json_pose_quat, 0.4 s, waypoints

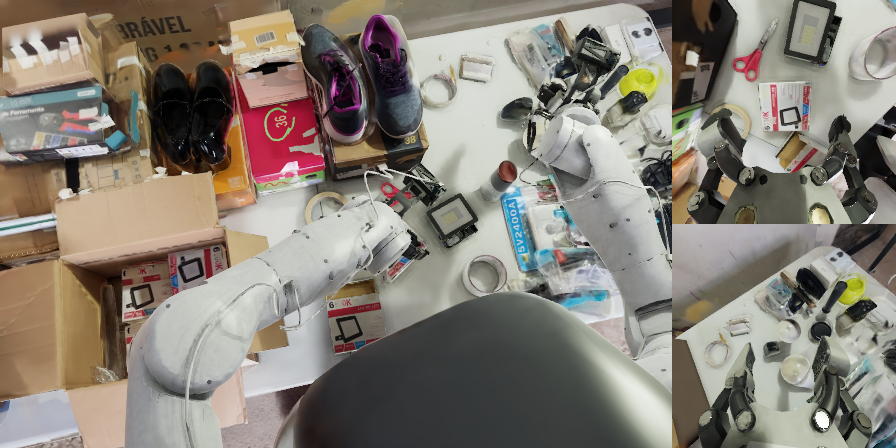R 478 -604 168, 60 -57 -56, -73 -68 -9, 82. L 371 -194 113, 14 -39 -91, -95 -31 -1, 119. Camera 184 26 1061, 25 -12 -96, -42 -91 0
{"right": {"position": [0.478, -0.604, 0.168], "rotation": [0.151, 0.801, -0.370, 0.446], "gripper": 0.082}, "left": {"position": [0.371, -0.194, 0.113], "rotation": [0.121, 0.792, -0.573, 0.173], "gripper": 0.119}}

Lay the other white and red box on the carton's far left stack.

{"right": {"position": [0.485, -0.612, 0.141], "rotation": [0.153, 0.802, -0.372, 0.442], "gripper": 0.080}, "left": {"position": [0.370, -0.193, 0.076], "rotation": [0.123, 0.798, -0.564, 0.171], "gripper": 0.120}}
